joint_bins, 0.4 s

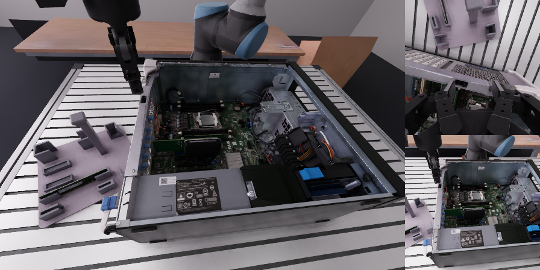R joints -191 -96 120 -113 -90 28, 430 52 214, 0 1 -100, -64 -77 0, 55. Camera 631 313 414, -57 -26 -78, -50 87 7

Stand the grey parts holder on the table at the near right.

117 159 102 124 127 94 165
